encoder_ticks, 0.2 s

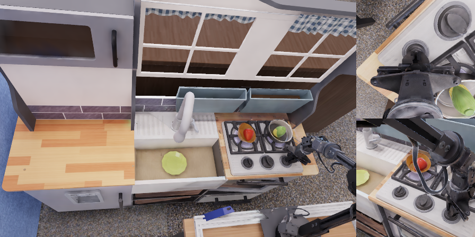R joints -20 9 36 0 44 20, 252 -91 27, 1 -1 -100, 65 76 0, 8. Camera -11 497 814, 47 -19 -86, -8 -98 18
1815,2150,2456,2046,2544,2275,8

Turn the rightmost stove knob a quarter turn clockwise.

1820,2151,2454,2038,2551,2598,0
